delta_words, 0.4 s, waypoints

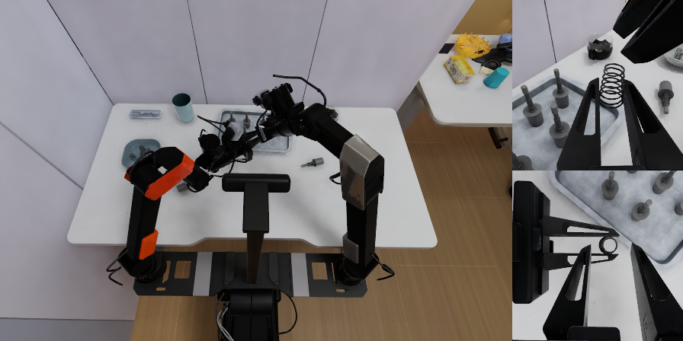R 35 665 529, -38 76 53, 82 1 58, 31. L 27 709 538, 83 0 56, 56 0 -83, 17. Camera 873, 2 87 49, 100 -2 0

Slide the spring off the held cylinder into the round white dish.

R left 3 down 15 away 6 cw 1 close 1 L right 0 close 13
